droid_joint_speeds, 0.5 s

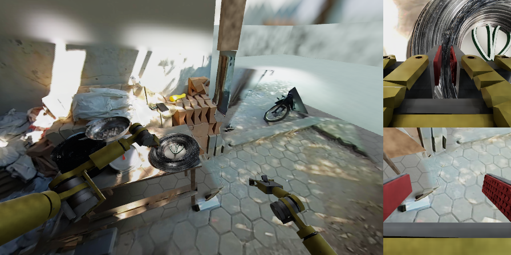R joints -101 90 -105 101 -21 -45 -158, 562 -432 -29, 74 -3 -68, -1 -100 4, 83. L joints -136 -92 138 -58 -12 67 -50, 743 258 109, 52 -4 -85, 8 -99 10, 11. Torso joints 241. Base. Camera 58 3 773, 81 0 -59, 0 -100 -1

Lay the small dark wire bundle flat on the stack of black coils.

[0.00, 0.00, 0.00, 0.00, 0.00, 0.00, 0.00, 0.00, 0.27, 0.31, -0.46, -0.78, -0.50, 0.45, 0.82, 1.00, 0.000, 0.000, 0.000, -0.002]
